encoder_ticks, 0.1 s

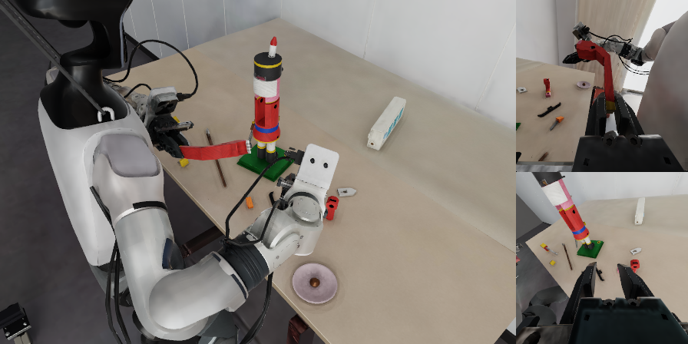R joints 15 -71 -27 -20 73 33 37, 264 -191 147, 58 69 -42, 67 -71 -24, 32. L joints -7 70 -39 -51 -55 -1 -25, 122 -18 159, 7 -100 1, -98 -7 21, 11. Camera -66 -547 624, 40 61 -69, 83 -56 0
2220,1244,1740,1825,2874,2424,2473,32,1964,2844,1603,1473,1419,2034,1768,11

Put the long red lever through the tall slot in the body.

2220,1244,1740,1825,2874,2424,2473,33,1988,2800,1620,1497,1347,1952,1743,0
